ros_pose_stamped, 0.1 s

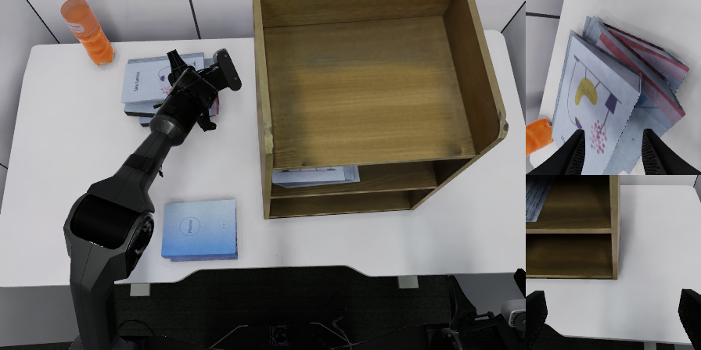R 101 -300 259, 86 7 -50, 6 -100 -2, 99. L 519 183 135, 50 19 -84, -76 -37 -53, 40. Camera 46 31 957, 32 1 -95, -3 -100 -2
right_pose: {position: {x: 0.1014, y: -0.3001, z: 0.2587}, orientation: {x: -0.866, y: -0.022, z: -0.498, w: 0.027}}
right_gripper: {position: 0.0992}
left_pose: {position: {x: 0.5191, y: 0.1828, z: 0.1351}, orientation: {x: -0.809, y: 0.516, z: -0.169, w: 0.223}}
left_gripper: {position: 0.0405}

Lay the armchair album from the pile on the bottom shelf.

right_pose: {position: {x: 0.1015, y: -0.3001, z: 0.2587}, orientation: {x: -0.866, y: -0.022, z: -0.498, w: 0.027}}
left_pose: {position: {x: 0.5117, y: 0.1897, z: 0.1240}, orientation: {x: -0.761, y: 0.554, z: -0.143, w: 0.305}}
left_gripper: {position: 0.0456}
